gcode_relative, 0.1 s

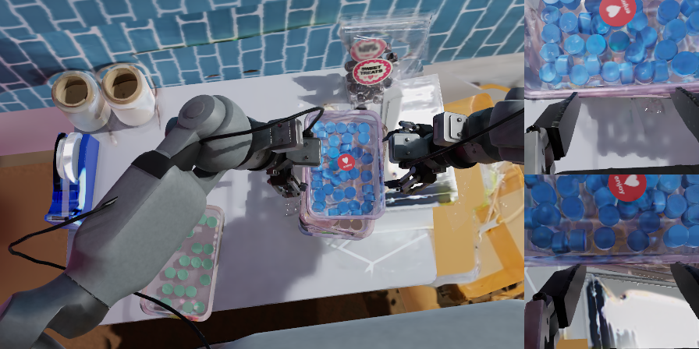R 351 -200 155, 13 42 -90, 99 -13 8, 71. L 364 -66 154, 3 -43 -90, -99 9 -8, 70. Camera 110 36 1221, 22 -3 -97, -12 -99 0

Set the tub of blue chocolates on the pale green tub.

T1 G91 G1 X0.5 Y1.1 Z1.5 A0.0 B0.0 C0.0 S69.7
T2 G91 G1 X0.4 Y-1.2 Z1.7 A0.0 B0.0 C0.0 S69.6
